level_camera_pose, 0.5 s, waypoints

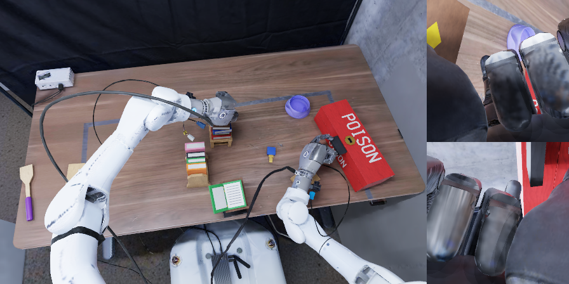R 425 950 434, 90 31 31, 0 70 -72, 54, tips -57 -134 241, -55 -199 241, -25 -147 137, -3 -149 134, 15 -155 126. L 19 847 541, 0 58 81, 100 -2 2, 89, tips -84 117 227, -90 225 224, -35 153 129, -16 156 127, 5 164 120. Camera 1038, 0 90 44, 100 0 0
R606738359590531531500570428054t500500500i500500500m500500500r500500500l500500500 L505712385500558581600498502089t500500500i500500500m500500500r500500500l500500500

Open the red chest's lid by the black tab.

R606738359590531531501570428055 L506712386500557582600500500088
